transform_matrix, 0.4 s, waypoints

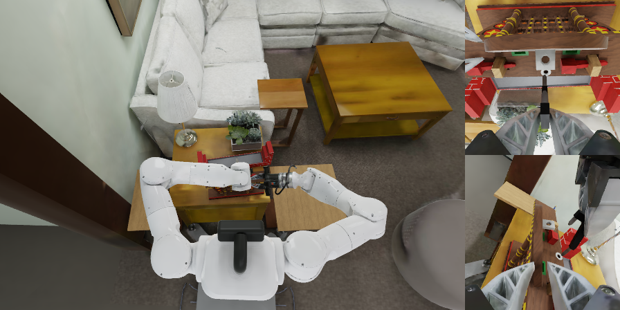R 404 -78 238, 17 88 -43, 86 9 51, 21. L 448 -1 279, 51 5 -86, -10 100 -1, 7. Camera -98 8 1389, 50 1 -87, 0 -100 -1
right matrix: -0.488 0.856 0.169 0.404 0.458 0.086 0.885 -0.078 0.743 0.510 -0.434 0.238; gripper: 0.021
left matrix: -0.853 -0.098 0.512 0.448 -0.087 0.995 0.046 -0.001 -0.514 -0.006 -0.858 0.279; gripper: 0.007

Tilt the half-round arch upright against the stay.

right matrix: -0.500 0.851 0.159 0.404 0.442 0.093 0.892 -0.056 0.744 0.517 -0.423 0.227
left matrix: -0.855 -0.099 0.510 0.448 -0.087 0.995 0.047 0.000 -0.512 -0.004 -0.859 0.278; gripper: 0.000
